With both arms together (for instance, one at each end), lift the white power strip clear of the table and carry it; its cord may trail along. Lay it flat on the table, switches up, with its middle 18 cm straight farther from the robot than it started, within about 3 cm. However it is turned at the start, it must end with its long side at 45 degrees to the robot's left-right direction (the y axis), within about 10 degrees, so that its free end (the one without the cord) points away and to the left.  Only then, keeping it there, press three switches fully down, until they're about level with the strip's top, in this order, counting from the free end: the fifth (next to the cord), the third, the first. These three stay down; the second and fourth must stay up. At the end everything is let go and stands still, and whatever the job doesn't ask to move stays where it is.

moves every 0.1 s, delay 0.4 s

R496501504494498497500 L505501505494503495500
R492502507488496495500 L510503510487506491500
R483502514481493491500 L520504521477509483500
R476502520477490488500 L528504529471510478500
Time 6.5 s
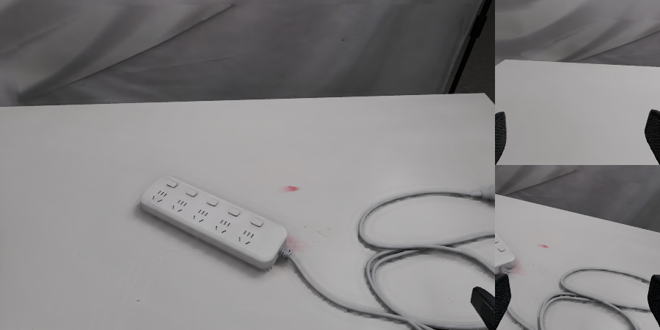C543 R558575293473523593595488530100 L410572295476516596597504523100

R469505525476488485500 L536507536466507475500
R465508528477487484500 L542510540464504474500
R459512531479486485500 L546515545462497476500
R456515533480485485500 L549518548462493480500
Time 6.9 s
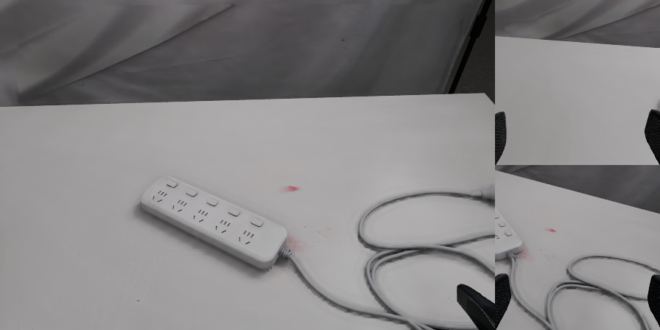C543 R555577296470540587592488537100 L413574299485534593599498517100

R453518533482485486500 L553522549464486482500
R452521532484484487500 L553524548466482486500
R451524531487485489500 L554528547469477489500
R451527530488485489500 L553530546472474492500
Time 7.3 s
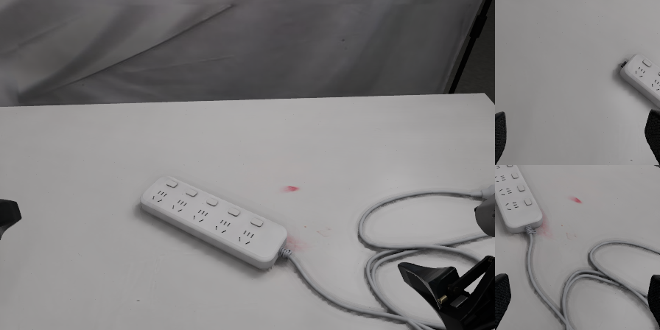C543 R543579305468566568583485553100 L427577312504570571596477518100

R451529529490486491500 L554533544476471494500
R451531527490486491500 L553535542479469496500
R456531523492487493500 L548534536483470498500
R460529520493488494500 L544533531486472500500
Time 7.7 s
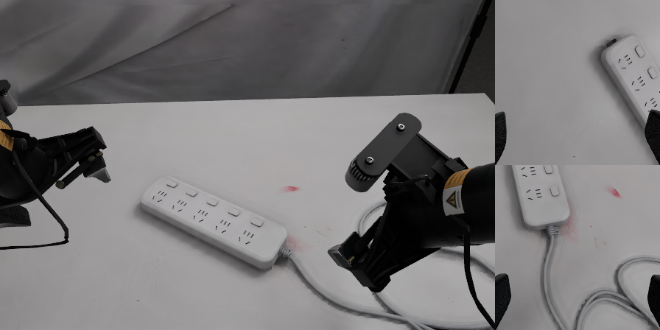C543 R528587316469582549571485569100 L444585329505591540586475545100

R469523514495491496500 L533526522490478500500
R476518510496493497500 L525521515493483501500
R487510505498496498500 L513512506495490501500
R494504502 L507506502497495501500
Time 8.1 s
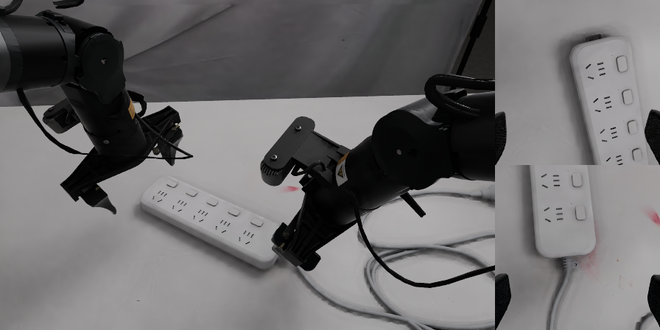C543 R513598325471589535559487580100 L461596344499598520566485574100

R498501499 L503503499498497500500
L502502499
L502502498
L502502498
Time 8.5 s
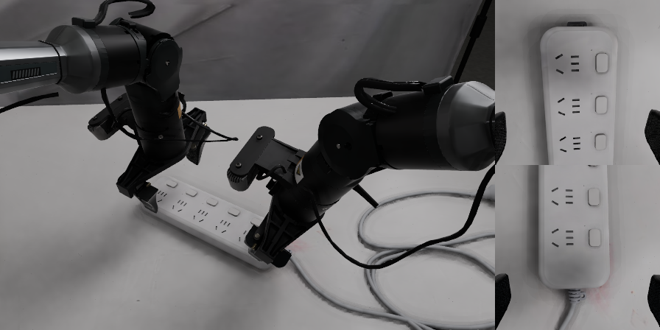C543 R506604329471591530553489584100 L469603350496599514552490585100

L502502499
L502502499
L502502498
L502502498
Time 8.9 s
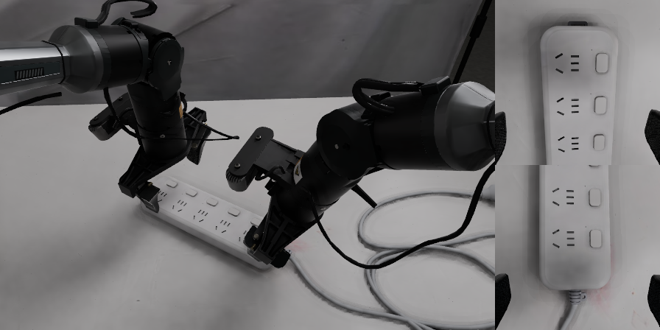C543 R505604329471591530553489584100 L469603350496599513551491586100

L502502498
L502502498
L501502498
L501502498
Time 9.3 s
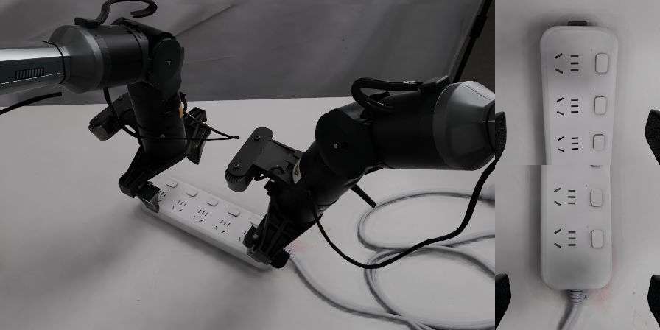C543 R505604329471591530552489585100 L469603350496599513550491586100

L501502498
L501502498
L501502499
L501501499
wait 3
R494510504498499501500 L503511501
R489521507496499502500 L504522502500501500500
R485530509496499503500 L504533504
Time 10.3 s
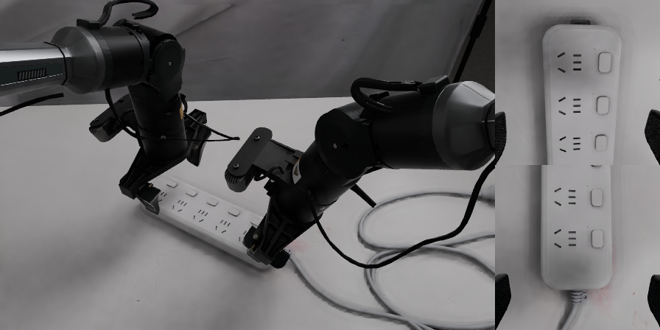C543 R505604329471591530552489585100 L469603349495599512550492586100

R485532511497500503500 L502538505
R489521511 L501529504
R492515511 L500522503
R493512510502502502500 L499518503
R494510509502502502500 L499515503
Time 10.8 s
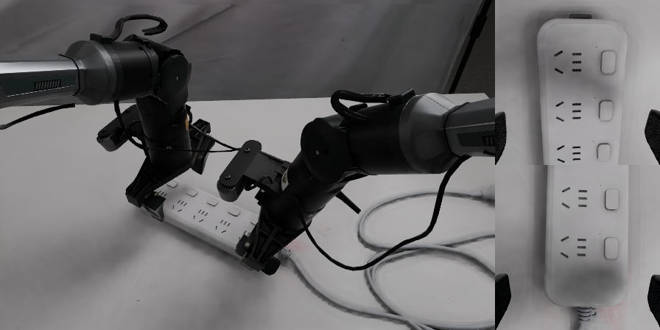C543 R502611329470592524550493587100 L470610350495599511551493586100

R495507507 L498513502
R497502505502501502495 L498508501
R497499504502501501495 L498505501
R498498504 L497503501
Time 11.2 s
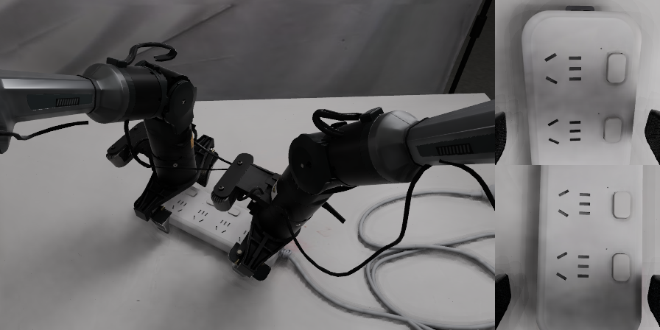C543 R499618331470592523550495586100 L470617350495599511551493586100

R498498504 L497503501
R499499504 L497503501
R499499503 L497503501
R500499503501500501494 L497503501500501501494
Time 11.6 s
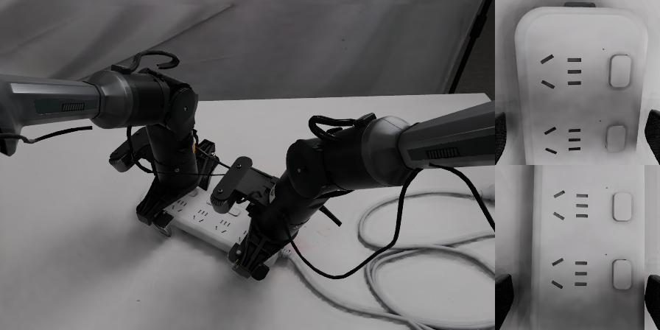C543 R499619332469592524550495586096 L471619351496599511551493586100

R500499503501500501494 L497503501500501501494
R500499503501501501488 L497502501501501500488
R499499502501501501488 L498501501501501500488
R499499502501501501488 L498501501501501500488
